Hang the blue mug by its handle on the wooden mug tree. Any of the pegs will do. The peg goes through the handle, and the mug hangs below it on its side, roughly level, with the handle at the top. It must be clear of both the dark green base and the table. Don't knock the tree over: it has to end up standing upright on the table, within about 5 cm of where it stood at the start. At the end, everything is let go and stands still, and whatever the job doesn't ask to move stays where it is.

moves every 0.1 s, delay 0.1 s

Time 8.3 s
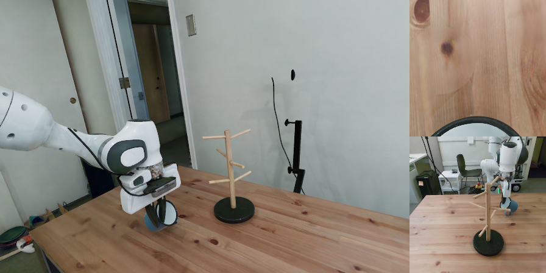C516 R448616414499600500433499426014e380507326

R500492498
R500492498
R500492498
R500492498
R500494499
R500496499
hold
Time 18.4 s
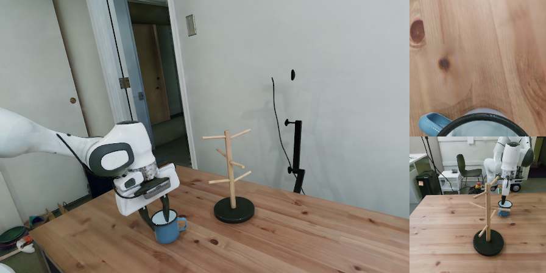C516 R449616413509600500425507434045e356514340

R486508502500501510500
R486508502500501510500
R486508502500501510500
R486508502500501510500
R488507502501501510500
R491507503501501508500
R495507502501501507500
R496507501500501505500
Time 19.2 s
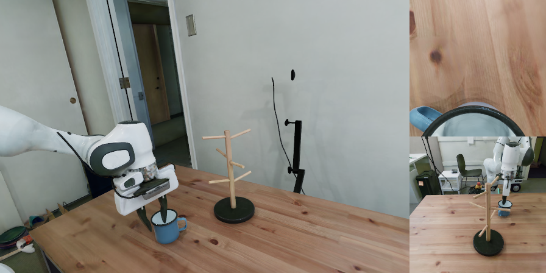C516 R446616413504600500425503434045e357513339

R496506501500501504500
R497505500500501503500
R497505500499501503500
R497505500499501503500
R497505500499501503500
R497505499499501503500
R497505499499501503500
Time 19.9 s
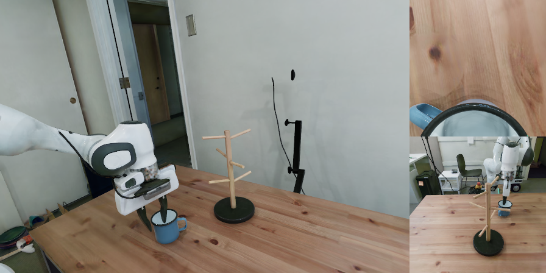C516 R446617414503600500425502434045e358513339

R498505500
R498504500
R499504500
R499504499
R499504499
R497507499
R496509499
R495511498
R494513498500500502500
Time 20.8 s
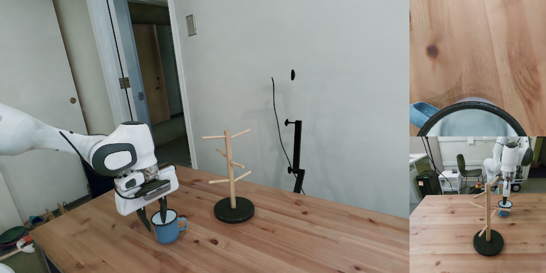C516 R445617414501600500425501434045e359512339

R493515497
R494515497
R495515498
R497512499500501500460
R499511499500501500460
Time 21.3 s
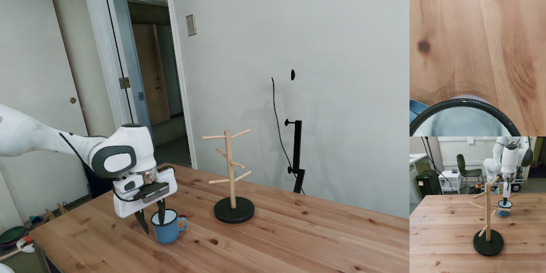C516 R443619413500600499425499434029e360512339

R499510500501501500471
R500510500501501500491
R499510499500501500492
R499510499500501500492
R499510499
R499510499
R499510499
R499510499
R499510498
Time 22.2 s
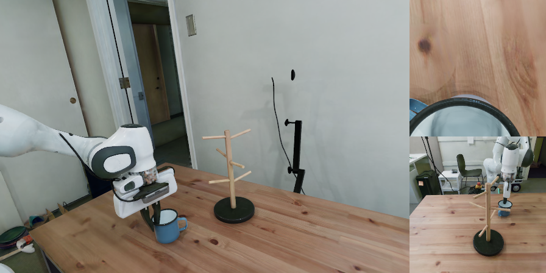C516 R443619413500600500425500434009e360512338

R499510498
R498510498
R498510498
R498493498501499501492
R498476498502498501492
R498465498507492503492
R500456498512486504492
R501454498516482504492
R502456496518480503492
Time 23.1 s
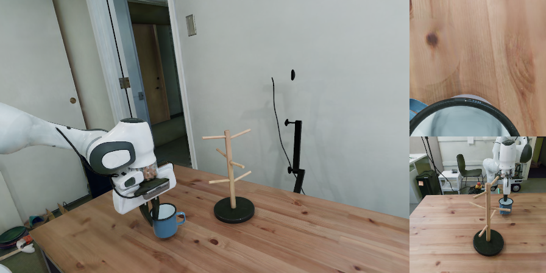C516 R443613414496600507430502429009e360511334

R502458495518479501492
R501461494519479500492
R500463494519480499492
R500465493520480498492
R502466493521481497492
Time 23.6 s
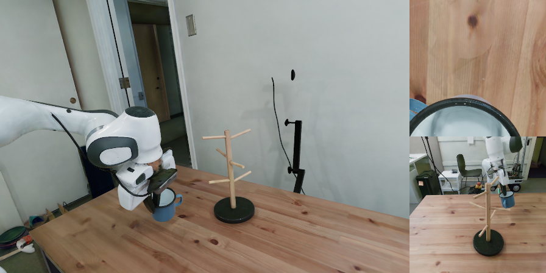C516 R446601413486595528448518416009e361510328

R503466493521481496492
R505467494522481496492
R507468496522482495492
R510469499523482495492
R512471501523482494492
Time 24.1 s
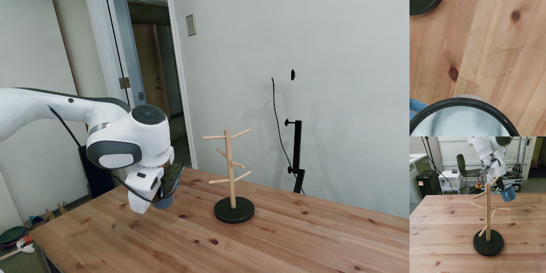C516 R450592411479585548468541414009e362509323

R516473504524483494492
R519475507524483494492
R524476510525483494492
R527475512525483494492
R531475514526484493492
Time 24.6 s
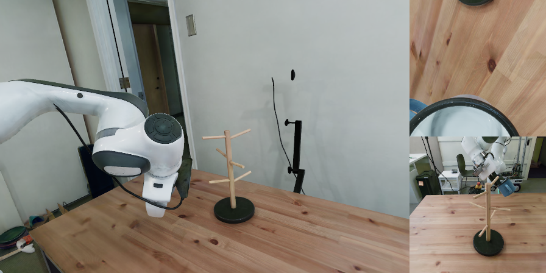C516 R456586411474571565488564424009e368507321

R534475516526485492492
R535476517527486491492
R535476517527487491492
R535477517527488490492
R536477516527489489492
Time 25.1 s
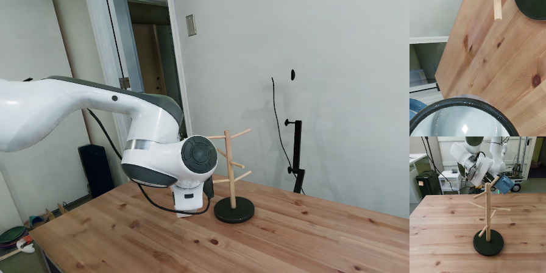C516 R467581415468552579505584446009e383507322

R535478516528490488492
R533479514527491488492
R526481511521493491492
R524482509519494491492
R521480508519495491492
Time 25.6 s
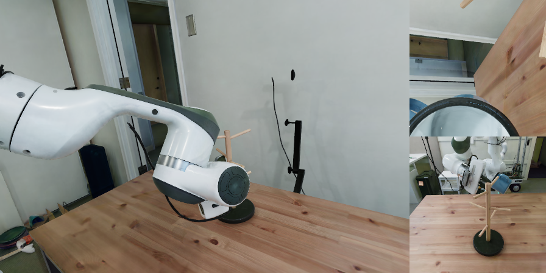C516 R477580419464532588519595474009e398509323

R519479506519496491492
R516480503516497492492
R516481502516498492492
R515481502517498492492
R516481502519498491492
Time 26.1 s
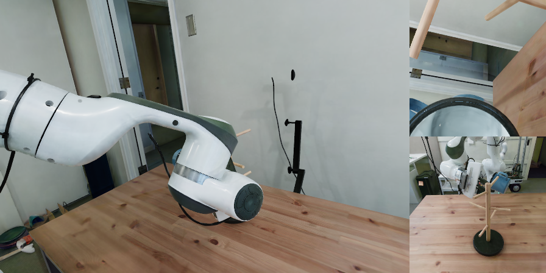C516 R480578422462521590526596488009e405511324

R514483501516498492492
R514483501519498491492
R513483501523499489492
R512483500520499490492
R510485499514500493492
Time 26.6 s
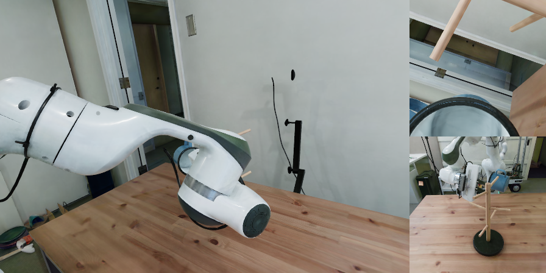C516 R483577423462507592533594507009e411513325

R509484498509500495492
R508481499507500496492
R506480499506500496492
R506481499506500497492
R505482498506500497492
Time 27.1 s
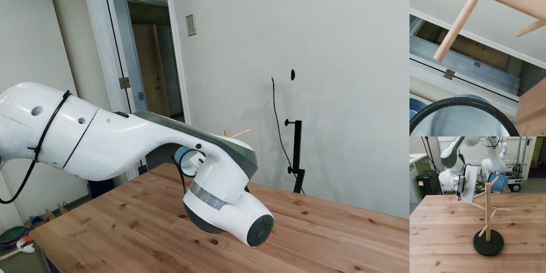C516 R484578423461503592536593512009e414514325

R505483498506500497492
R505483498506500497492
R506483498505501497492
R506483498505501497492
R506483498505501497492
R506483498505501497492
R506483498505501497492
R504485498505500497492
R502490499503500498492
R500495500
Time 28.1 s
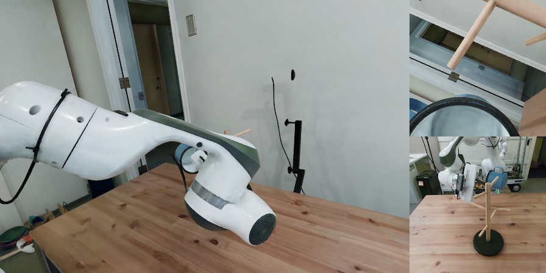C516 R485574422462500592537592515009e414514325

R499498501
R498498501
R498499500
R499499500
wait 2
R503501507
R506503514
R513506520501501500492
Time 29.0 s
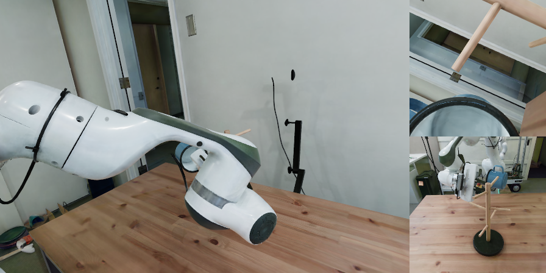C516 R485574423462500592538591516009e414514325

R520509524
R526512523500502500492
R530512522
R531512519
R530510517
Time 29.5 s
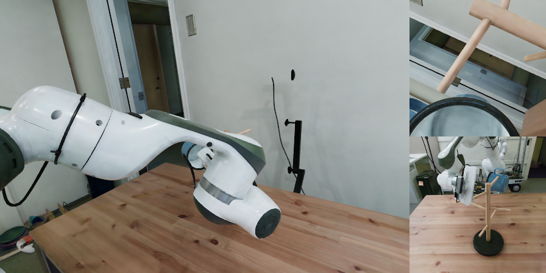C516 R492575429463498593539591517009e420518326

R522509514
R520508513
R517508513
R515507512
R513508512497500501492
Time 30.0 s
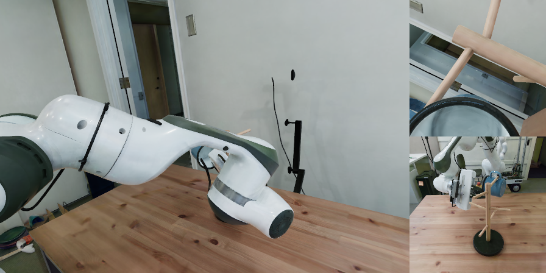C516 R498576432464497593539590519009e426521327

R512509511497500502492
R512509511496500502492
R510509510496500502492
R508510510496500502492
R507512509496499502492
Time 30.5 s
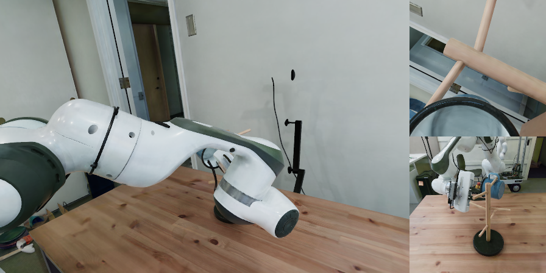C516 R502577433464496593540590519009e429523327

R505512509496499502492
R504511508496499502492
R503510507496499501492
R502509507495499501492
R502508507495499501492
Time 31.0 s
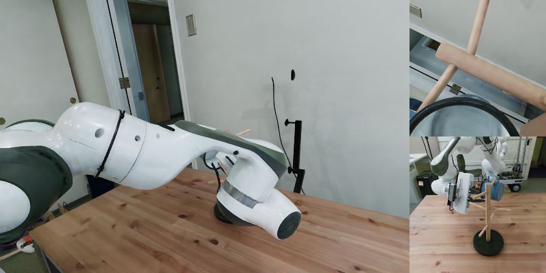C516 R503578434464495593539590519009e430525328

R501508507495499501492
R501508506495499501492
R501508506495499501492
R501509506495499501492
R501509506495499501492
R501509506495499501492
R501509506495499501492
R501509506495499501492
R500508505496499501492
R500506504497499501492
R500504501
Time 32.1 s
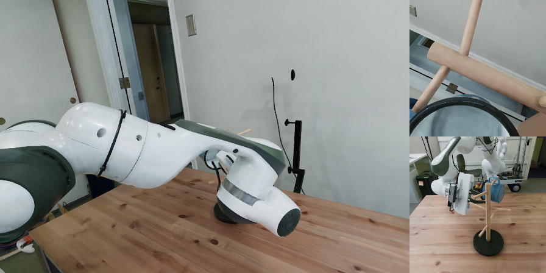C516 R503579435464498593538591517009e431525328

R500503499
R500502498
R500502498
R500502498
R501501498
hold
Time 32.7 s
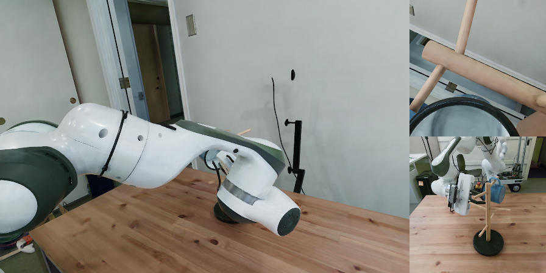C516 R503580435464498593538591516009e431525329

hold
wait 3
R499502500
R499505500
R499504500500500500530
R499503500500500500530
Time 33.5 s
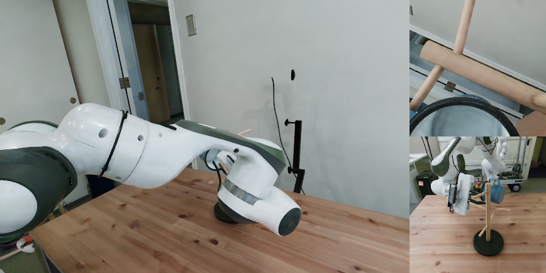C516 R503580435464499593538591516013e431525329

R499502500500500500520
R499502500
R499502500
R499502500
R499502500
R502503494500500500511
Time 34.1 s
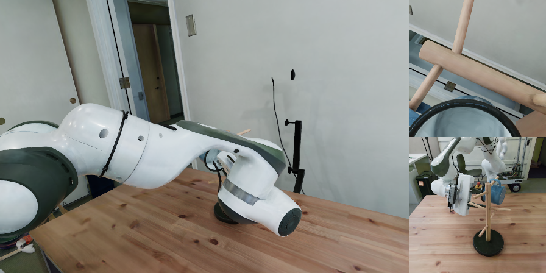C516 R503580435464499593538591516037e431526329

R504504487500500500511
R505504477500500500521
R506503469501500500517
R503501464501499500523
R499501465502499500516
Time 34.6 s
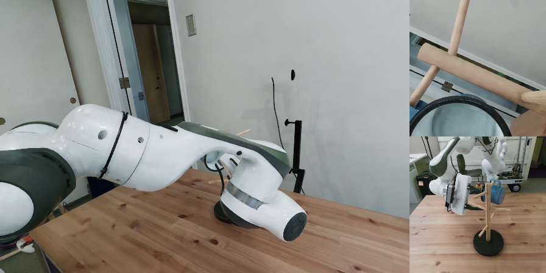C516 R506582429464500593538591514072e432526327

R496500469502499500507
R493500475
R490500480
R488499483
R487498484
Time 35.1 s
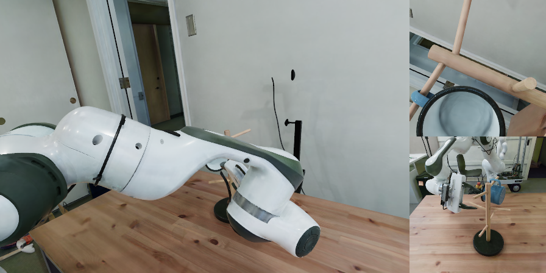C516 R507582422464500593537592515079e432526325

R486498484
R486497483
R485496482
R486496484
R486495487501500497500
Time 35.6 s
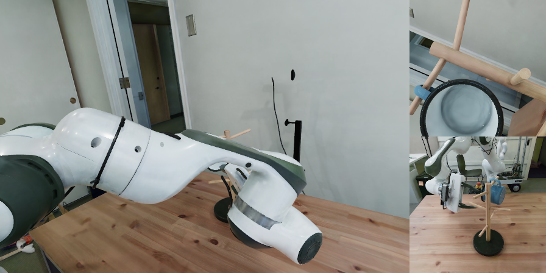C516 R506583419463499593536592515079e432526324

R487495490501500497500
R487495491501500497500
R487495492501500497500
R487495492501501497500
R487496492502501497500
R488496492502501497500
R488496492502501497500
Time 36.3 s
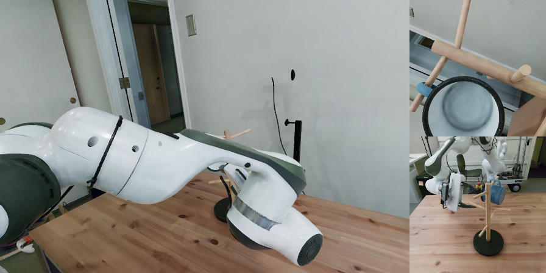C516 R506583418463499593536592515079e432525323

R489495492502501497500
R489495492502501497500
R489494492502501497500
R489494492502501497500
R489494492502501497500
R489494492502501497500
R489495492502501497500
R490495493
R492497495
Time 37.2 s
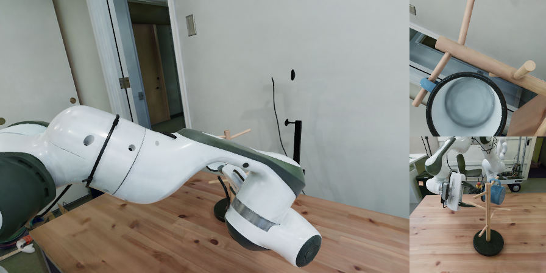C516 R505583417463499593538591516079e431524323

R494498498
R495499499
R496500500
R497500500
R497500500
R497499500
R497499500
R497499500
R497499500
R497499500
R497499500
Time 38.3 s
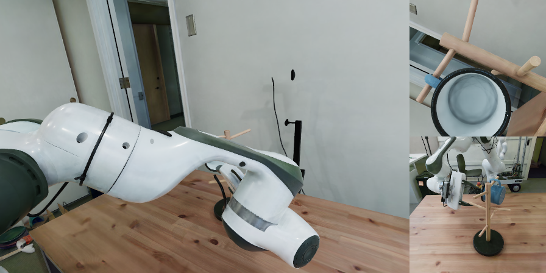C516 R504582416464500593538591516079e429523322

R498499499
hold
hold
hold
hold
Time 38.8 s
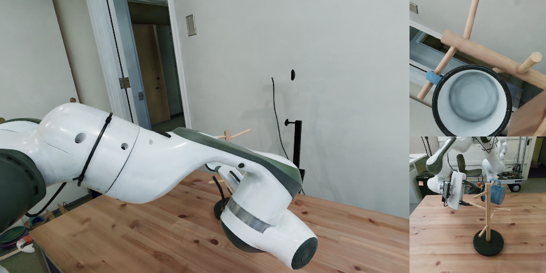C516 R503582416464499593539591516079e429523322

hold
hold
hold
hold
hold
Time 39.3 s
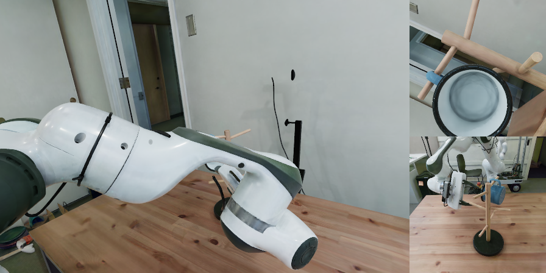C516 R503582416464499593539591516079e429523322

done
